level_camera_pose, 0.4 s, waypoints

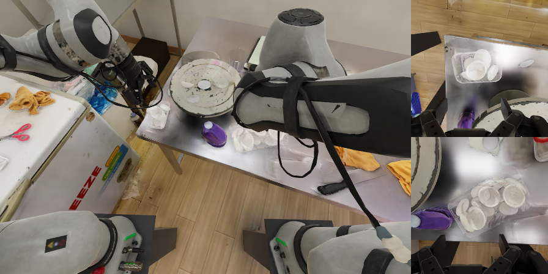R 144 526 297, 0 100 0, 95 0 -30, 89. L -215 530 427, 27 96 -6, 21 0 98, 89. Camera 688, -2 90 44, 100 2 0
R536631324500600500595500470089 L446632357527596494521500598089

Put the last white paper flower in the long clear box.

done
